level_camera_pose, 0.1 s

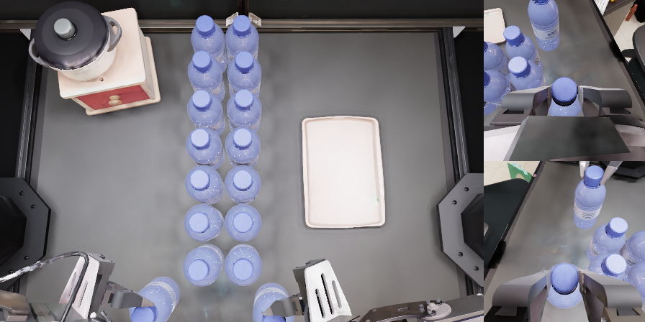R 37 496 -129, -66 74 -16, -24 0 97, 28. L -140 504 -121, 64 74 -18, -27 0 -96, 28. Camera 688, -1 98 18, 100 1 0
R509624218434574484476500597028 L465626220564574482473500404028

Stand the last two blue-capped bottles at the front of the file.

R504620217431571483477500597000 L472622217567571481473500404000
